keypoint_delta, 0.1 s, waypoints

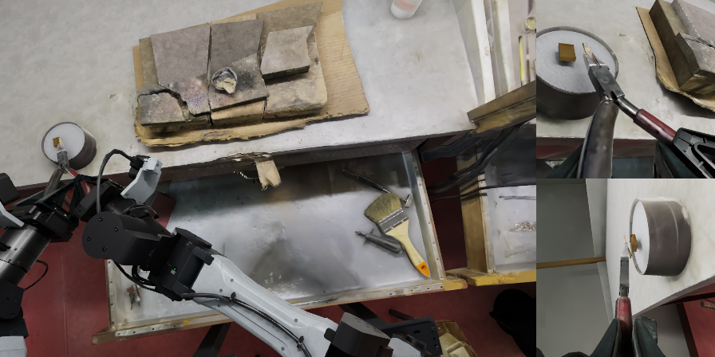R -310 502 83, -79 23 57, 15 97 -19, 9. L -349 515 74, 18 50 85, 91 -41 5, 39. Camera 804, 0 98 18, 100 0 0

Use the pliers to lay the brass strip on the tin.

R503507505507511505505493507 L449509504518504486534500498
